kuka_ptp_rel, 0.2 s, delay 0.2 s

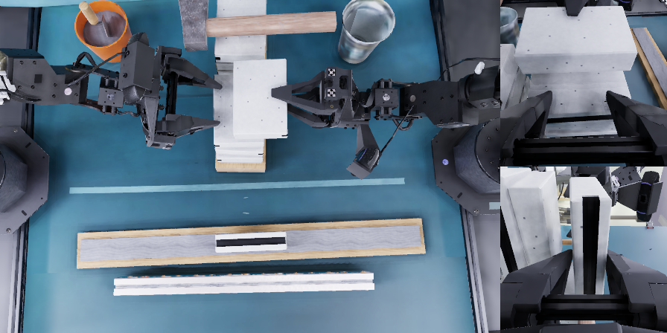R joints -18 -1 61 -17 -61 -81, 79 -64 202, 7 100 -1, 0 1 100, 30. L joints 22 -5 48 52 -32 -38, 81 38 182, -7 -94 -34, -100 7 0, 55. Camera -156 -11 847, 20 -1 -98, -4 -100 0

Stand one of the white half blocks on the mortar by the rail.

R: PTP_REL {A1 -0.12, A2 -0.17, A3 0.10, A4 -0.12, A5 0.07, A6 0.09}
R: GRIP(17.7)
L: GRIP(54.3)
